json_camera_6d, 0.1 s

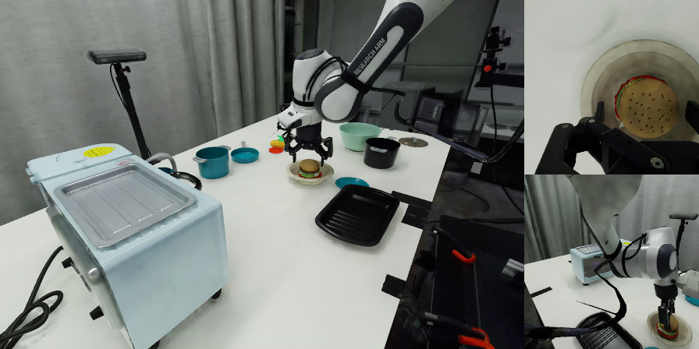R 152 -37 868, 11 74 66, 93 16 -33, 88. Camera 431, -3 -89 -46
{"arm": {"position": [0.152, -0.037, 0.868], "rotation": [0.345, -0.653, 0.674, 0.933, 0.156, -0.326], "gripper": 0.088}}

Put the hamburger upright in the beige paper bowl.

{"arm": {"position": [0.151, -0.086, 0.829], "rotation": [0.336, -0.650, 0.682, 0.935, 0.140, -0.327], "gripper": 0.088}}
